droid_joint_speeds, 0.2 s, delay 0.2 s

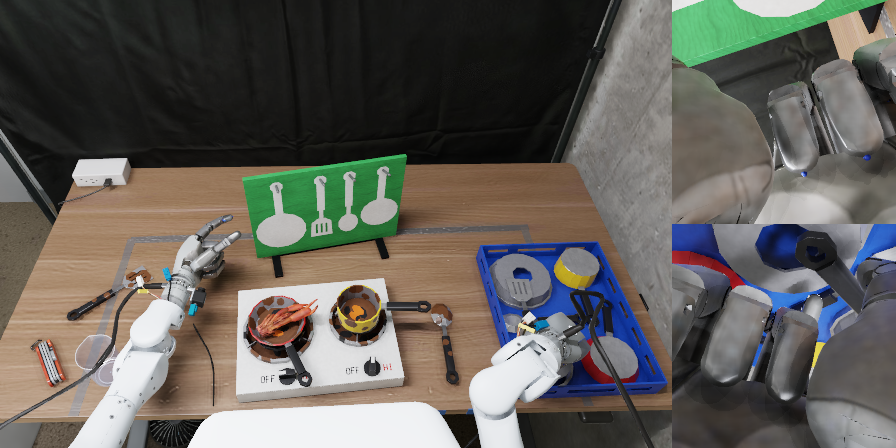R joints -73 -8 1 -128 -95 -62 52, 410 -431 71, 23 4 -97, -13 99 1, 33, tips -63 -142 233, -60 -185 233, -30 -144 134, -9 -147 130, 10 -154 122. L joints 46 32 22 -73 -37 -16 -7, 650 195 152, 35 -93 9, 84 27 -47, 95, tips -74 115 223, -77 229 222, -30 153 127, -9 155 124, 10 161 115. Camera -88 3 1013, 66 -3 -75, -4 -100 0

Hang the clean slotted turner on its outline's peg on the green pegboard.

[0.00, 0.04, 0.01, 0.05, 0.06, 0.02, -0.10, 0.64, 0.000, 0.000, 0.000, 0.000, 0.000, 0.000, 0.000, 0.000, 0.000, 0.000, 0.000, 0.000, 0.000, 0.000, 0.000, 0.00, 0.00, 0.00, 0.00, 0.00, 0.00, 0.00, 0.00, 0.000, 0.000, 0.000, 0.000, 0.000, 0.000, 0.000, 0.000, 0.000, 0.000, 0.000, 0.000, 0.000, 0.000, 0.000]
